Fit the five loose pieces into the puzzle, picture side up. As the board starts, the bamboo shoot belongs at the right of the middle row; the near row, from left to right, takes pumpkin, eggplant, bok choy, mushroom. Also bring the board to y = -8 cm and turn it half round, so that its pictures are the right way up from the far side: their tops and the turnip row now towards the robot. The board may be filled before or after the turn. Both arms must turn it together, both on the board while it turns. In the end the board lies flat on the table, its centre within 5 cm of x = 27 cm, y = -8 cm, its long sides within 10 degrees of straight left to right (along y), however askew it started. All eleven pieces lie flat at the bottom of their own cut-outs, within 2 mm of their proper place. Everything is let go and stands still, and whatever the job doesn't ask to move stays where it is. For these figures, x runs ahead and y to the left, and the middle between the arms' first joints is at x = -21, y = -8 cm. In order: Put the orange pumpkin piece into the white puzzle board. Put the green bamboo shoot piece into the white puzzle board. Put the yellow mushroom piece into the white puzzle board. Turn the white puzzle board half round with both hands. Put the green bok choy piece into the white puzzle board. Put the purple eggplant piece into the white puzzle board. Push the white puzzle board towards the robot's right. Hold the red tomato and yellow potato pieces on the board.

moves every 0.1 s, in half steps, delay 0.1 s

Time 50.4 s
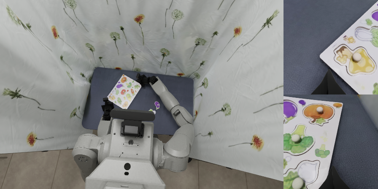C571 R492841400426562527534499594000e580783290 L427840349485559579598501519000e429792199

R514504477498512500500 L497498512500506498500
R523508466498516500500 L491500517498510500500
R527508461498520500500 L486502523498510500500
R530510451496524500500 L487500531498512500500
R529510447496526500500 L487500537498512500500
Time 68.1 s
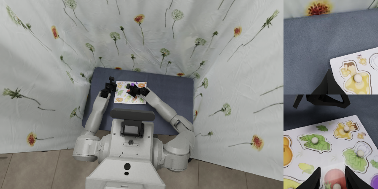C571 R472833371428562531538498592036e582790273 L441834393524563574595500469000e403799247

R566504430498572504500
R585502416498588504500e464546282
R620500401498602504500e447538244
R655500388498620504500e424528210
R695498372498636504500e403512179
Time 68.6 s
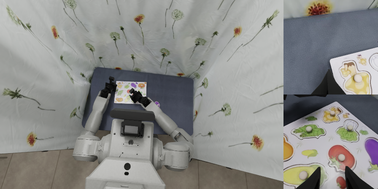C571 R481833364442559555568498573036e581797249 L441834393524563574595500469000e403799247

R740500356498654504500e381494157
R772502349498660502500e369478158
R772504351496652500500e373468182
R807504340496662500500e357454184
R791506345496650498500e368448217
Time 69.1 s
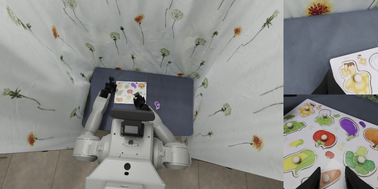C571 R493832357463556574589500545036e572800225 L441834393524563574595500469000e403799247

R811512341494654499500e364442235
R825518340494656497500e354436256
R800524355494640497500e365440295
R769530369492622497500e379446334
R717532386492596497500e402454372
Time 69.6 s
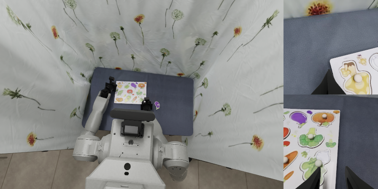C571 R518832348500555584600502499036e558797202 L441834393524563574595500469000e403799247

R654530408492568499500e426464410
R583522438494538501500e453476446
R516508476498510502500
R492494505
R505490510
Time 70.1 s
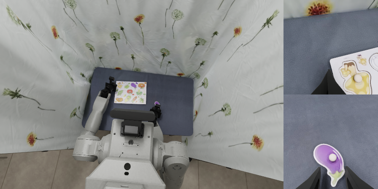C571 R541837334530558575593499463036e546792187 L441834393524563574595500469000e403799247

R505494506
R505494506
R505496506
R502498504
hold
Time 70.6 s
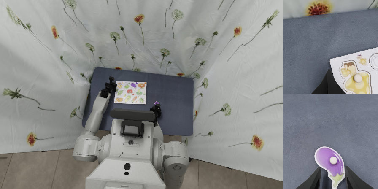C571 R541836335530558576593500463036e546792188 L441834393524563574595500469000e403799247

hold
hold
R505506508
R507514515
R512516523
R512518525
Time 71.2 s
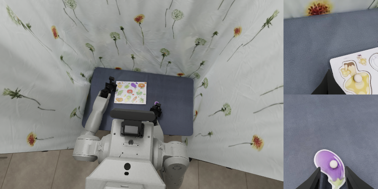C571 R542837337530557576593500464036e546793189 L441834393524563574595500469000e403799247

R508514519
R505512516
R503506508
R500504504
R500500500
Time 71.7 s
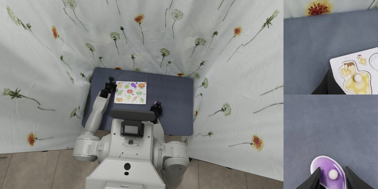C571 R544840340530557576593500464036e547794193 L441834393524563574595500469000e403799247

hold
hold
R500502500498500500473
R500502500498500500473
R500492500500500500486
R500484500
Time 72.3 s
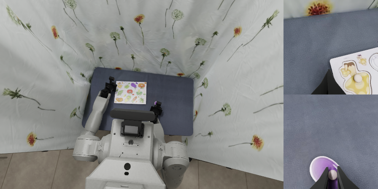C571 R544840341530557576593500463013e547795193 L441834393524563574595500469000e403799247

R494470505
R491460511500496500500
R468468529498488500500
R448476547498480500500
R420484571500472502500
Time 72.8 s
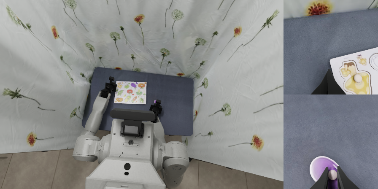C571 R541833344526558577595500468013e547796196 L441834393524563574595500469000e403799247

R413492582500468500500e503528582
R407496587498466498500e504528592
R408492589498468498500
R402492589500470500500
R406492589500476500500
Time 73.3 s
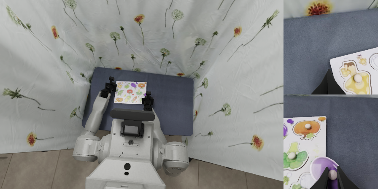C571 R515832365501560580600501498013e547802218 L441834393524563574595500469000e403799247

R405494587498486498500
R397492588498492500500
R403490577
R416492568
R446498547
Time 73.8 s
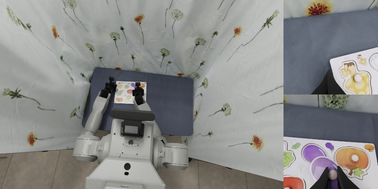C571 R494832382495561579600501506013e539804238 L441834393524563574595500469000e403799247

R464504529498500498500e492498543
R487508511500498498500e518500526
R499512506502494498500
R511514507504494498500
R506518503502494498500
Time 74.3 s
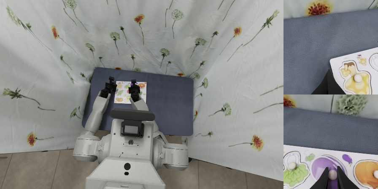C571 R488833387493561579600501508013e537804246 L441834393524563574595500469000e403799247

R504514504502494500500
R498506502
hold
Re510500505
Re510500505
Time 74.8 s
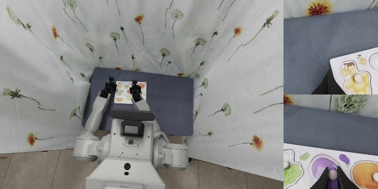C571 R489835388491560580599501511013e540804246 L441834393524563574595500469000e403799247

hold
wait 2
R500502504
R503500512
R503502512502498500500
R499504508504496500500
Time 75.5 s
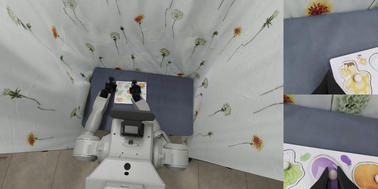C571 R488836389491560580599500511013e542804248 L441834393524563574595500469000e403799247

R502510504502496500500
R502512502502494500500
R498508502
R500506502
R500506502502498500500
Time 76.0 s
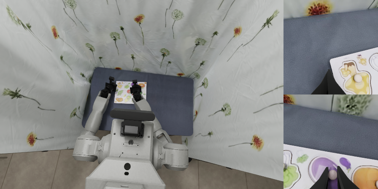C571 R489838390488558581599501514013e544804249 L441834393524563574595500469000e403799247

R498506502
R498506500
R498506498
R500506496
R500506496
R498504498
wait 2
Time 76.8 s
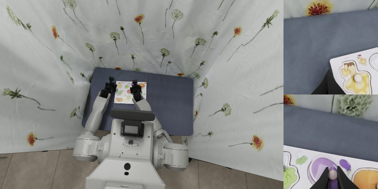C571 R489838391488556582599500515013e545804249 L441834393524563574595500469000e403799247

R498502496498498500500
R495502494
R495502494
R493500493500498500500
R493500493
R493502493
R498502496
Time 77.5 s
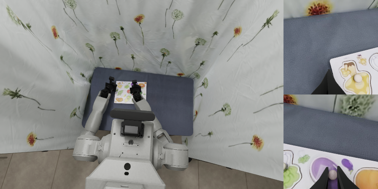C571 R488838390487556581599500516013e545804249 L441834393524563574595500469000e403799247

R498500496
R498502496
R498500496
R498500496
hold
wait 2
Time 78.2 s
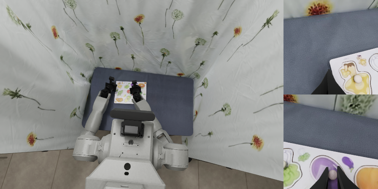C571 R488838389487557581599500516013e545804249 L441834393524563574595500469000e403799247

R500496502500500500514 L499500492
R500494502500500500514 L499500484
R500486502500500500510 L498500478500498500500
R500480502 L494504474
R506470499 L493502465500496500500
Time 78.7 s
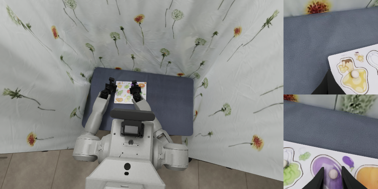C571 R488838389486558581599500517026e545804248 L441833390524563574595500469000e402799244

R514466495 L494502452
R534474481 L497504446498496500500e488492451
R557488469498502498500 L497506448
R584502452494502497500 L496504454
R595506441494500499500 L494504456
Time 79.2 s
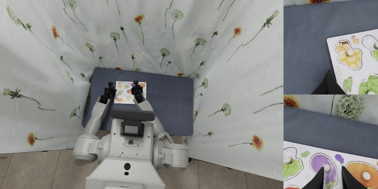C571 R493831385486558580598500517026e550804244 L440834380522563574596500472000e400797234

R597508437494500499500 L495506464500498500500
R597506437496500496500 L495506472
R580506449496500496500 L498506482
R564508458 L497504488
R542510476 L497502494e488494497
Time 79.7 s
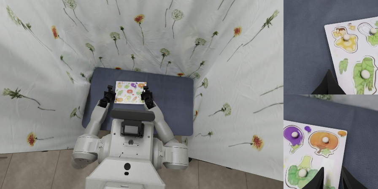C571 R514832371486561578598499518026e566802230 L439835373522564574596500472000e399796228

R523510488 L498502498e486494499
R508504497
R502502502
Re511498507
R502498504e511498507
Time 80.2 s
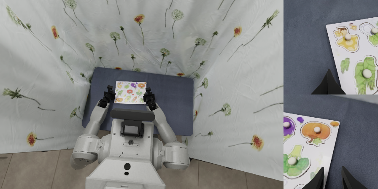C571 R518835368486562577598500518026e570801227 L438835372521563574596500473000e398795227

R506498503
R507494505
R505494506
R502496504
R502496504
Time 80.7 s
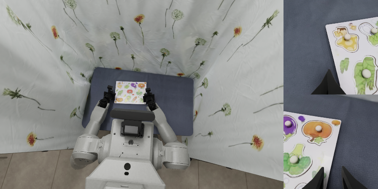C571 R518835368486562577598500518026e570800227 L439835372521563574596500473000e398795227

R502496502
hold
hold
hold
R504510504498500500475 L502510500
R507518509498500500475 L504518502
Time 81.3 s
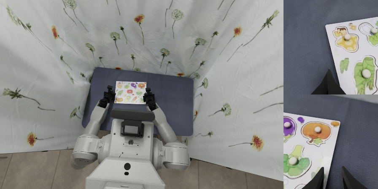C571 R518835368486562577598500518019e571800228 L439835373521563575596500473000e398795227

R507524509498500500488 L506524501
R505526508 L502526502
R496520502 L506518501
R490516501 L510512501
R488506501 L512504501
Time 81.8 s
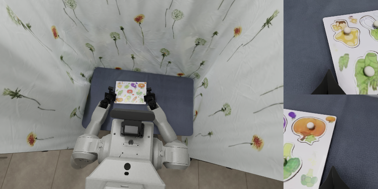C571 R520840370487563577599500517000e571800229 L440840372521563574596500473000e398795227

R488502499 L512502501
R494500499 L510498503
R500500498 L512498503
R510500497 L516498503
R514500497 L522498500
